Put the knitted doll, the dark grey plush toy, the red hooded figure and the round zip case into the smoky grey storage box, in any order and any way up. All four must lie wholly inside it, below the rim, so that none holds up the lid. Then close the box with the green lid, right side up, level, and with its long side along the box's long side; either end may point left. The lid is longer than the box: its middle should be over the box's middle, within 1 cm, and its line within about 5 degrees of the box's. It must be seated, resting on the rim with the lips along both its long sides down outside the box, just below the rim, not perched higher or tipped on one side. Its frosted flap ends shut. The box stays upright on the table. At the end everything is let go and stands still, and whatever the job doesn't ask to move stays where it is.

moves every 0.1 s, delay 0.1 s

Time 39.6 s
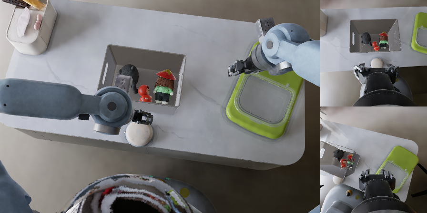C573 R561724345489598518598508517054e604594268 L477735310506598520598498478103e385638301

L502517480
L502515485499501501500e510501507
L502515489e511499508
L500515490
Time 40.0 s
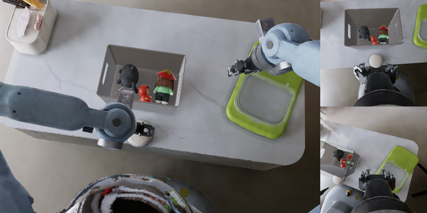C573 R561724345489598518598508517054e604594268 L478742303505598518597499477103e388642303

L500512493
L501510493
L501508495e508496506
L500507496e508493507
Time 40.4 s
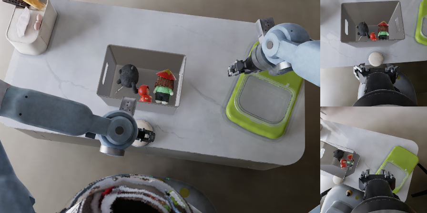C573 R561724345489598518598508517054e604594268 L478747300505598518597499477103e391643304

L499505498
L500505498
L501505498
L500506496
